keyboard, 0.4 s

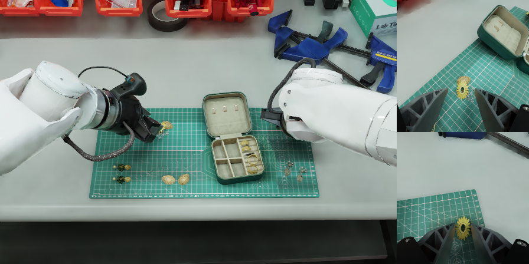R 203 827 592, 9 86 50, 98 0 -19, 21. L -93 804 589, 48 77 42, 66 -1 -75, 36. Camera 850, 0 82 57, 100 0 0

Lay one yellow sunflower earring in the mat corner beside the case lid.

R> f7 z13
